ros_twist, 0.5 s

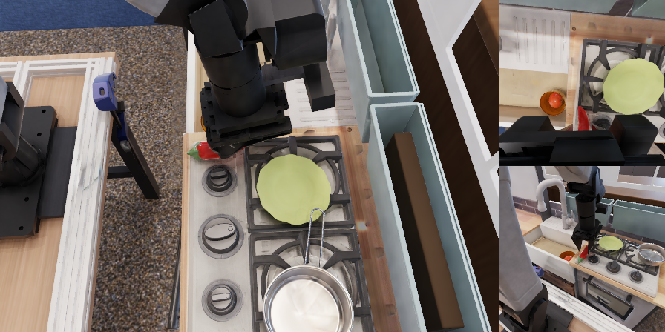R 280 11 28, 16 2 -99, 8 -100 -1, 37. Camera 299 -272 506, 3 45 -89, 100 -7 0

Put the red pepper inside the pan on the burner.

twist: {linear: {x: 0.000, y: 0.000, z: -0.005}, angular: {x: 0.00, y: 0.00, z: 0.00}}
gripper: {position: 0.037}
